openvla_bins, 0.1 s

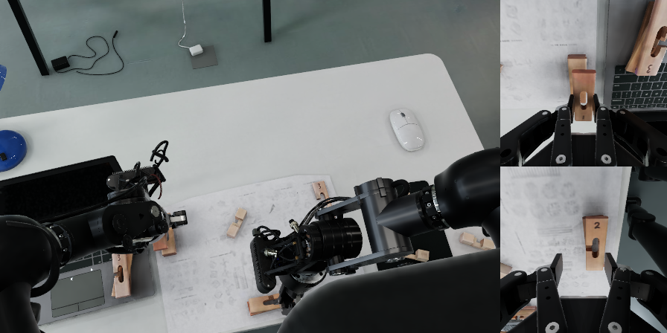R 51 234 887, -26 47 85, 16 88 -44, 52. L -189 124 938, -5 20 98, -98 18 -8, 28. Camera 964, 0 -44 -90

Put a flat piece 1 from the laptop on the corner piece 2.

128 128 128 128 129 129 151 130 128 129 128 128 128 43
